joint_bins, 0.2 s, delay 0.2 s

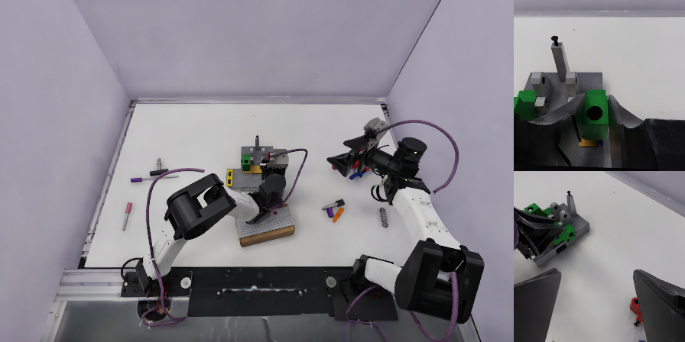R joints -15 70 41 10 -58 -17, 346 -249 209, 69 70 -19, 71 -71 -1, 77. L joints -58 128 64 63 -56 -1, 394 -52 93, 100 -3 -2, -3 -100 1, 26. Camera -109 13 853, 51 -1 -86, -1 -100 1

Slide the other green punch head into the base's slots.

128 128 128 128 128 128 214 129 125 122 135 131 129 116
